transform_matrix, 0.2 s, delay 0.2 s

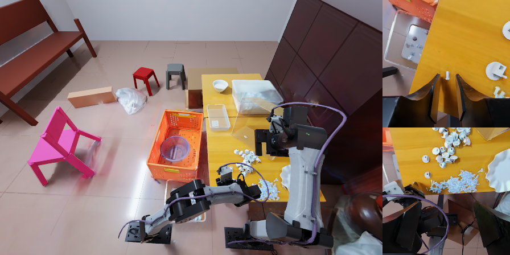R 276 -275 807, 47 -1 -88, -1 -100 1, 87. L 220 -120 524, 65 29 -70, 39 -92 -1, 25. Camera -54 16 1371, 62 4 -78, 5 -100 -1
right matrix: 0.883 -0.009 0.468 0.276 -0.004 -1.000 -0.010 -0.275 0.469 0.007 -0.883 0.807; gripper: 0.087
left matrix: 0.646 0.394 0.654 0.220 0.267 -0.919 0.289 -0.120 0.715 -0.012 -0.699 0.524; gripper: 0.025

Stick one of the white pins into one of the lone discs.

left matrix: 0.656 0.386 0.648 0.215 0.264 -0.923 0.281 -0.120 0.707 -0.013 -0.707 0.515; gripper: 0.024
